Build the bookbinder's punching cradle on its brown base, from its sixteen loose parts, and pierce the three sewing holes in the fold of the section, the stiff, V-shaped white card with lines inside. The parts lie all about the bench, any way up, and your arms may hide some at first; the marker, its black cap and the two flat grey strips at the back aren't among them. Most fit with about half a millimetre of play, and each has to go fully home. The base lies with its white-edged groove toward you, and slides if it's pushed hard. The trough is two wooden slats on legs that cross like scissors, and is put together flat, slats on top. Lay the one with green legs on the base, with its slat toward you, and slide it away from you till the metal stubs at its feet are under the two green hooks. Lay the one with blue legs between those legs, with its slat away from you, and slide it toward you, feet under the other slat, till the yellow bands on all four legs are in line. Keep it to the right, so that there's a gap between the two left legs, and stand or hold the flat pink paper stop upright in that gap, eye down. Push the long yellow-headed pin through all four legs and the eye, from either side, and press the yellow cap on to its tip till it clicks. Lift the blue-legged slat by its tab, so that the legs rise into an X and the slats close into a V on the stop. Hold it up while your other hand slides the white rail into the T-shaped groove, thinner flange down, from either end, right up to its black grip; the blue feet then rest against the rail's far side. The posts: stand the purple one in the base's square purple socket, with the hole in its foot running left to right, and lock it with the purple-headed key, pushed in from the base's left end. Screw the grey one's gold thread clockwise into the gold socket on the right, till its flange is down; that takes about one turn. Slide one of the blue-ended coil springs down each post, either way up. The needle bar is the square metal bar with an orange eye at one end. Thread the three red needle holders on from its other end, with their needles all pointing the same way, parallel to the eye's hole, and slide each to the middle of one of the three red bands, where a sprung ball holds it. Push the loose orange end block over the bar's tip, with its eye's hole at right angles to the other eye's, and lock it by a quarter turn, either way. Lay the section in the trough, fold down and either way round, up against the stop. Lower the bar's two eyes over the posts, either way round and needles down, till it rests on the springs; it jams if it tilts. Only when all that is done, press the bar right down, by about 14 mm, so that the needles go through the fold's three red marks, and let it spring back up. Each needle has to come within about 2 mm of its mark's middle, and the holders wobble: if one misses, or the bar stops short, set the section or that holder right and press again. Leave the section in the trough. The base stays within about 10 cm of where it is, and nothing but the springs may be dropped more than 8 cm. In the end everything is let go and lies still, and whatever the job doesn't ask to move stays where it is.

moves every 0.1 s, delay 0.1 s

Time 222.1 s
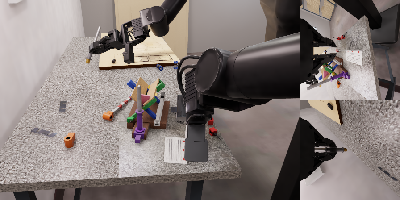C529 R430588526411539521458442430017e552511532 L528602401507571571400501509025e561506297

R500485486511486506490
R501486486511486506490
R503487484510486506490
R504489483510486505490
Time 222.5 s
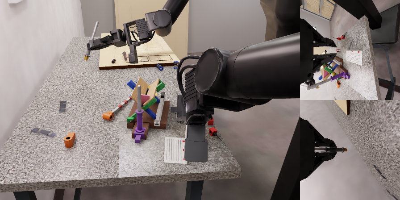C529 R430582520404528507480452414017e553509534 L528602401507571571400501509025e561506297

R506491482510486505490
R507491481510485505490
R510494479510485504490
R511495480509485504490e506498506
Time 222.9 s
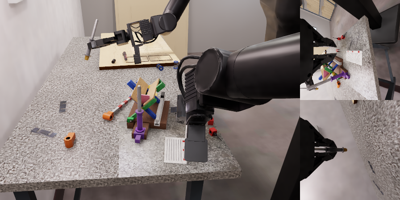C529 R433579511403522489503465406017e554508535 L528602401507570571400501509025e561506297

R513497478509484503490e507499506
R515500481508485503490
R517502479508484503490
R518502479508484502490
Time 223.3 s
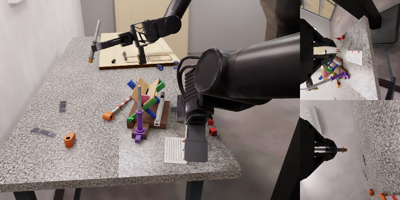C529 R439579500407520468527478406017e556507537 L528602401507571571400501509025e561506297

R520503480508484502490
R522504480508484502490
R524507482508484501490
R525507482508483501490
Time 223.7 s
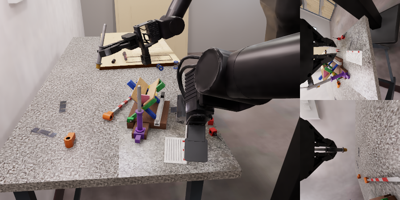C529 R448581490417523449550489414017e556505538 L528602401507571571400501509025e561506297

R526508484507483501490
R527510485507484500490
R516506491504491500490
R517506491504491500490
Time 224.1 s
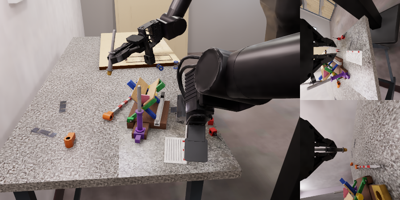C529 R460586483431529434568497427017e557504538 L528602401507571571400501509025e561506297

R526509487505486500490
R520507492504489499490
R518507494504490499490
R525509490505487499490e503500503
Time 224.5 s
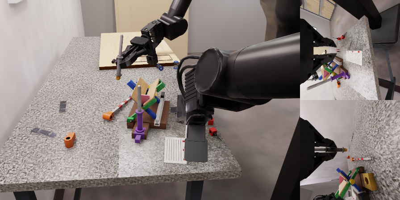C529 R469589479443534425579500439017e557503538 L528602401507571571400501509025e561506297

R521509493504490499490e504501503
R521508496503491499490
R529512494504487498490
R524511496504489498490
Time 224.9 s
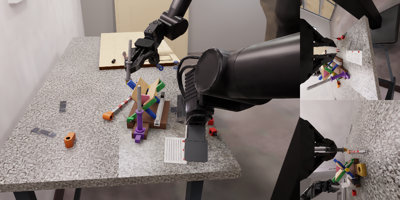C529 R480594476457540419589502454017e557503539 L528602401507571571400501509025e561506297

R522508497504489499490
R526506496504488499490
R523506498503490498490
R518506499502492498490
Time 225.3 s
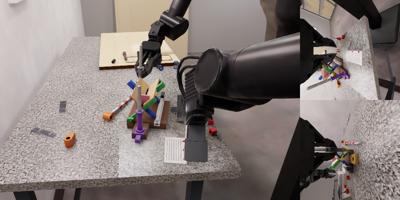C529 R491598475472546416595501469017e557503539 L528602401507571571400501509025e561506297

R514507499502493499490
R511507500502494499490
R510507499501495499490
R508505500501497499490
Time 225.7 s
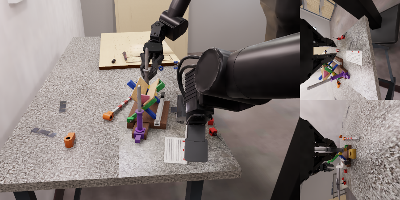C529 R496601475481548415598500479017e556503538 L528602401507571571400501509025e561506297

R507505500501497499490
R507504499501497499490
R506504499501497500490
R507504499501497500490e503504501
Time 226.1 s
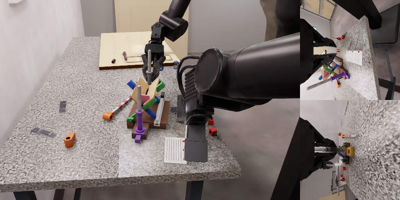C529 R499603475485550415599500483017e556504538 L528602401507571571400501509025e561506297

R505503499
hold
hold
hold
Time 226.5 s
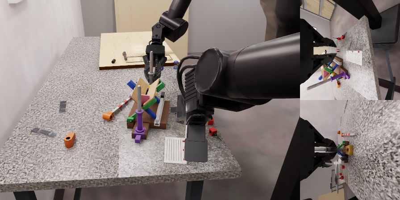C529 R501604475487551415599500485017e556504538 L528602401507571571400501509025e561506297

hold
R500502500
R500504500499500499490
R499504500
R499504499
R499503499
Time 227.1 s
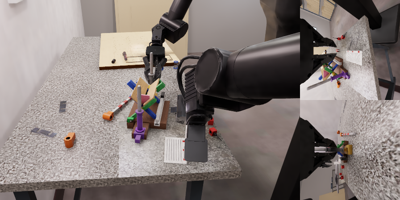C529 R501605475488550414599499485017e556506538 L528602401507571571400501509025e561506297

R499504500
R499504499
R499505499
R499503499
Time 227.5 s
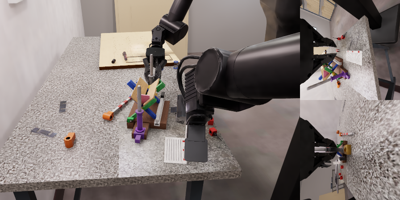C529 R501607475488550414599499485017e556508537 L528602401507571571400501509025e561506297

R500502500
hold
hold
R500502499
R500503500
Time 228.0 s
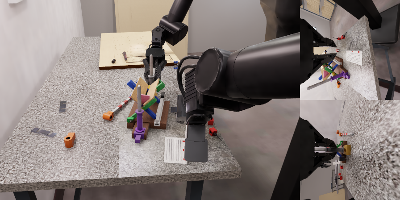C529 R501607475488550414599499485017e556508537 L528602401507571571400501509025e561506297

R500504499
R500504499
R500502499
hold
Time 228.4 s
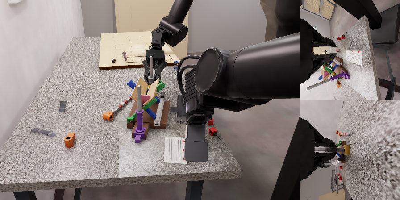C529 R501609475487550414599499485017e555510536 L528602401507571571400501509025e561506297

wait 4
R500500500500500500524
R500500500500500500524
R500500500500500500521
R500500500500500500508
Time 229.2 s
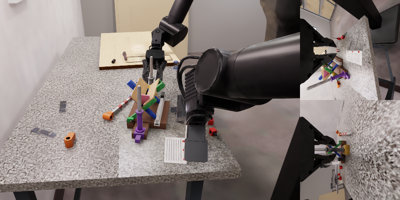C529 R501609475488550414599499485035e555510536 L528602401507571571400501509025e561506297

hold
hold
hold
hold
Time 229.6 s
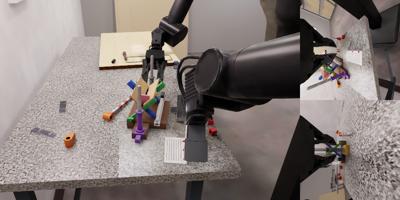C529 R501609475488550414599499485039e555510536 L528602401507571571400501509025e561506297

R501497506
R502494511
R500493513
R499495508
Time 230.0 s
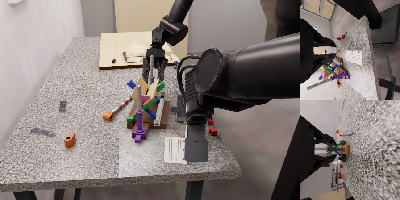C529 R501608477488550414599499486039e556509537 L528602401507571571400501509025e561506297

R499496507
R500496507
R500496509
R500495509
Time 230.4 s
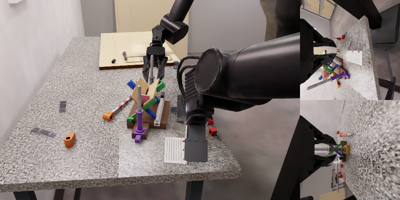C529 R502606479488550414599498486039e557508538 L528602401507571571400501509025e561506297

R500495508
R500496507
R500498504
R499499503
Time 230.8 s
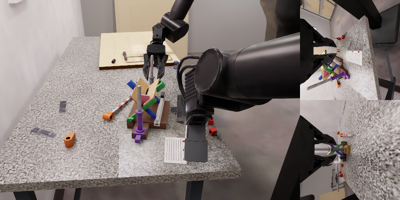C529 R502605481488550414599499486039e558507539 L528602401507571571400501509025e561506297

R499499502
R499499502
R499499502
R499499502
R499500502
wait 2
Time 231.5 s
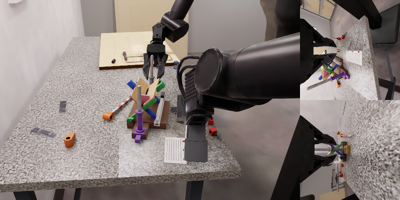C529 R502605482488550414599499485039e559506540 L528602401507571571400501509025e561506297

R501478508
R501456515
R497445514504497503500
R497445508508492505500
R496451504511489507500e519459509
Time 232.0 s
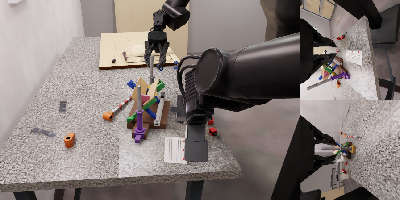C529 R504590486491554416599499489039e564494544 L528602401507571571400501509025e561506297

R496458502513488507500e518466506
R495463498512488507500
R494466497512487508500
R497473498513487507500
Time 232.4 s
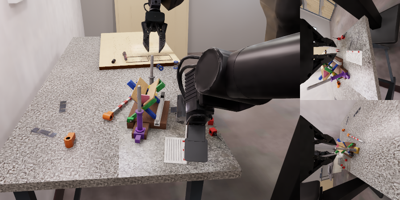C529 R503575487500567426599508507039e569480545 L528602401507571571400501509025e561506297

R498477498514487506500
R499480497514487506500e502479493
R498482497514487506500e502482493
R497483495512487506500
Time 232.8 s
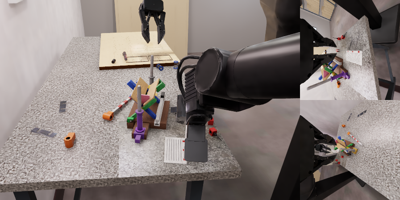C529 R503567487506581442595512528039e569469542 L528602401507571571400501509025e561506297

R498486495513487506500
R499489496514487506500
R499490496514487506500
R498494496513487506500
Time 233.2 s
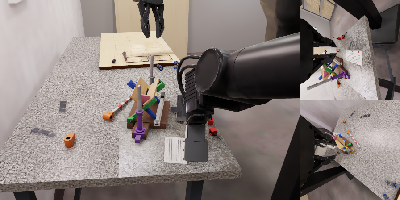C529 R503563486508591460587512547039e567462537 L528602401507571571400501509025e561506297

R499496495513486506500
R499500495514487506500
R499501495514487506500
R500506495513487505500
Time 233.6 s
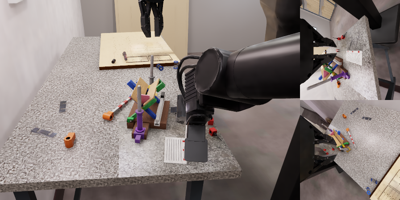C529 R502563485506598480576508564039e564454530 L528602401507571571400501509025e561506297

R499510495513487505500
R500514495509491504500
R501515495505495502500
R502515498503497500500
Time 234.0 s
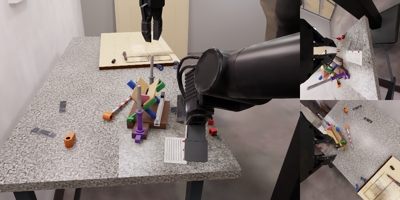C529 R501567483501600496566503575039e560450522 L528602401507571571400501509025e561506297

R501513498
R500510499501499500500
R500508499501499501500
R500508499501498501500
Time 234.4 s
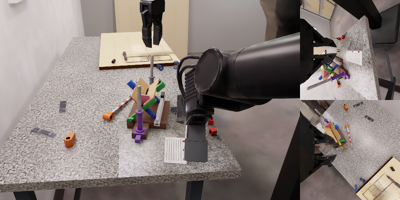C529 R502571483501600498564501577039e557452521 L528602401507571571400501509025e561506297

R501509499
R501509499502499500500
R501506500
R502503499
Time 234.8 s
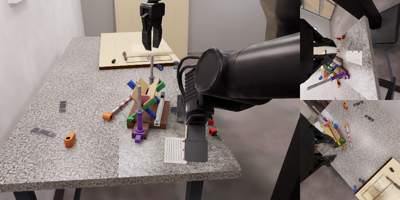C529 R502574483500600500563500578039e556452520 L528602401507571571400501509025e561506297

hold
hold
R500509498492499501494
R500517496485499502494
R502514501489501501489
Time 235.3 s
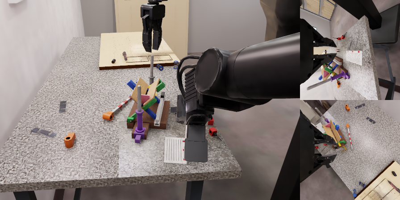C529 R501576481498600492561507579037e556454522 L528602401507571571400501509025e561506297

R502512501496501500488
R500511498499500500489
R500512499500500499493e491501492
R499507499e493498491
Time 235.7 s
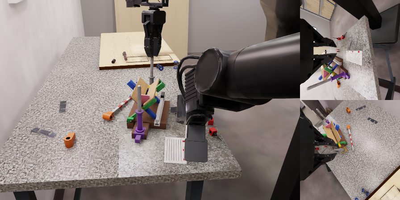C529 R502581481498599485562513578024e556458526 L528602401507571571400501509025e561506297

R500506501
R501507500
R501508500
R500509500
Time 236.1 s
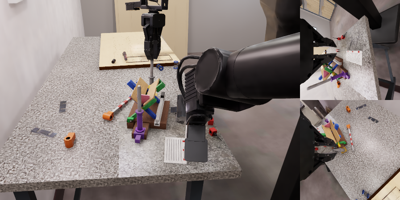C529 R502583481498599486562512578022e554458523 L528602401507571571400501509025e561506297

R500509500
R500505500e495498493
Re497497494
R499500501501500500494
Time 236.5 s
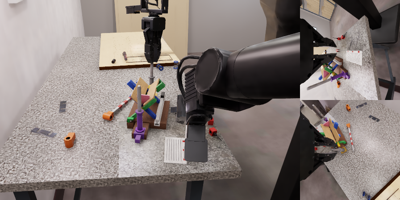C529 R502586480499599485562512578022e552459522 L528602401507571571400501509025e561506297

R498499501501501500494
R499499501500500500489
R499499501500500501490
R498499501500500501492
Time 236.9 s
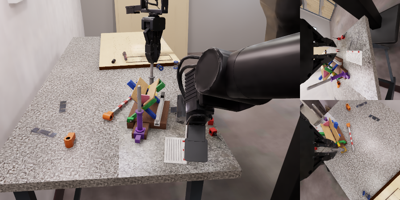C529 R502586480499599486562512578014e552459522 L528602401507571571400501509025e561506297

R499500501500500500494
R498500501500500500495
R498500501500500500495
R499500501500500501504
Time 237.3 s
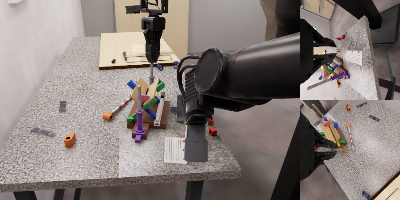C529 R502586480499599486562512578012e552459522 L528602401507571571400501509025e561506297

hold
hold
hold
hold
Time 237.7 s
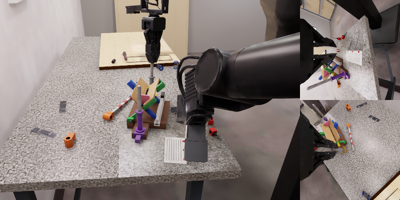C529 R502586480498599486562512578012e552459521 L528602401507571571400501509025e561506297

hold
R498500496504501499500
R498500493507501499500
R499500491506499499500
R500500492505499499500
R500501492505500499500
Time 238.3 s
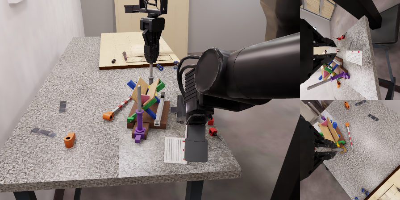C529 R501586479499600493563506578012e549457517 L528602401507571571400501509025e561506297

R500501491506500499500
R501501493504499499500
R501501496502514499500
R502501498500530499500
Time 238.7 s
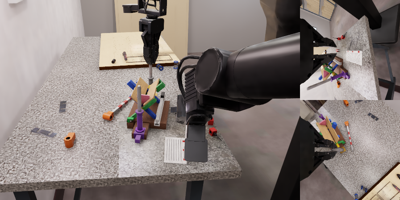C529 R500586477499600500566501575012e547457512 L528602401507571571400501509025e561506297

R503501497500533499500e498507503
R502501497500533499500e496509504
R502501496500534499500
R502501496500534500500
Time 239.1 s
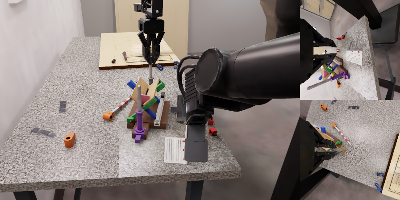C529 R500586477500600501594500533012e546458512 L528602401507571571400501509025e561506297

R501501495499533500500
R500501496499534500500
R500501496499534500500
R499501495499533499500
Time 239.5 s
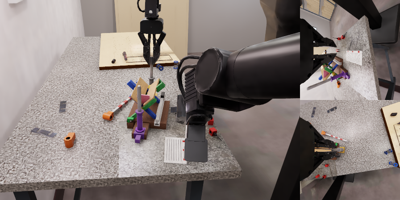C529 R501586477500600501598500482012e543462511 L528602401507571571400501509025e561506297

R498501495500534499500e492520503
R498501496500535500500e493520505
R499501496499535500500
R498501497499535500500
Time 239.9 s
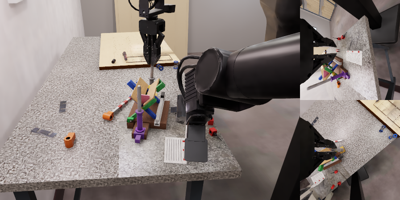C529 R501586477501600501577500436012e541468512 L528602401507571571400501509025e561506297

R497501498499535501500
R497501499499535501500
R498501500499535500500
R498501500499535500500e507504516
